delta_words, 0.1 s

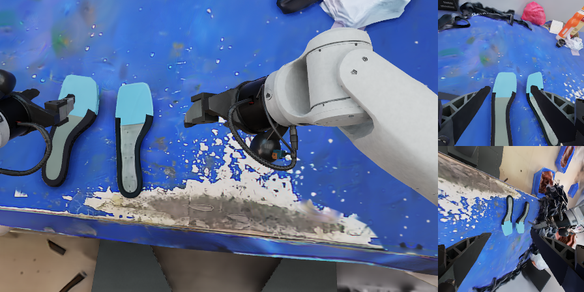R -16 681 261, -61 79 10, -79 -59 -16, 82. L -312 787 355, 28 72 63, 96 -18 -22, 82. Camera 927, 0 95 31, 100 0 0

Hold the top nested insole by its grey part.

R right 0 tipaway 0 L left 7 down 43 near 28 tipnear 8 ccw 2 tipleft 3
